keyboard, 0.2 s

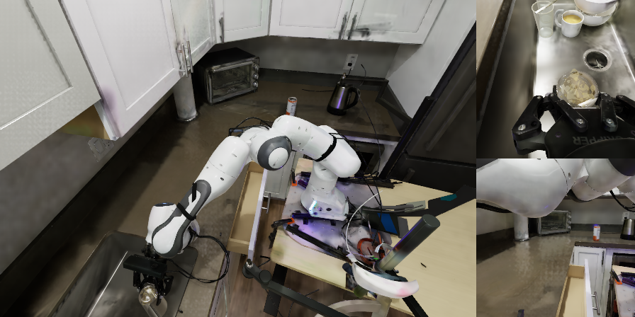R -312 911 262, -16 74 -65, -97 0 24, 65. Camera 1030, 0 67 74, 100 0 0

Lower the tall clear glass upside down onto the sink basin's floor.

> x40
